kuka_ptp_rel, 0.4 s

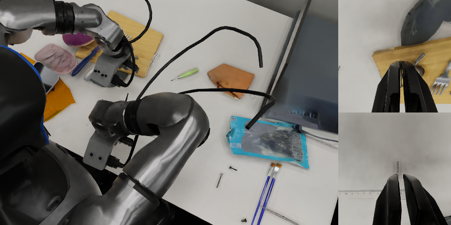R joints -104 -20 111 -21 -6 9 51, 152 14 40, -1 0 -100, -23 97 1, 7. L joints -97 50 -105 20 22 -38 -45, 314 121 52, 13 0 -99, -8 100 -1, 3. Camera 68 -202 756, 28 21 -94, 60 -80 0

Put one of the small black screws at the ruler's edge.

R: PTP_REL {A1 -0.14, A2 -3.40, A3 0.04, A4 -0.29, A5 1.16, A6 -0.92, A7 -0.23}
R: GRIP(12.5)
L: PTP_REL {A1 -0.04, A2 0.51, A3 0.37, A4 -2.64, A5 -0.62, A6 1.75, A7 -1.35}
L: GRIP(0.0)
